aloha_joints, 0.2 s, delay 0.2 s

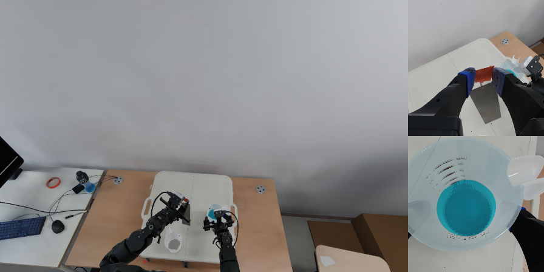R joints 12 10 -12 64 10 8 -16, 395 -121 99, 79 22 -57, 27 -96 0, 83. L joints -28 -33 34 122 -38 16 53, 354 31 350, 78 -48 -40, -54 -84 -4, 20. Camera -72 -51 1233, 69 2 -72, 7 -100 4
[-0.488, -0.584, 0.595, 2.132, -0.663, 0.284, 0.928, 0.21, 0.207, 0.173, -0.216, 1.121, 0.171, 0.141, -0.286, 0.89]

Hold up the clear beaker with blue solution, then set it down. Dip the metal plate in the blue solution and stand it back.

[-0.074, -0.883, 0.413, 2.173, -0.790, 0.081, 0.614, 0.00, 0.331, 0.107, -0.208, 0.789, 0.145, 0.081, -0.096, 0.65]
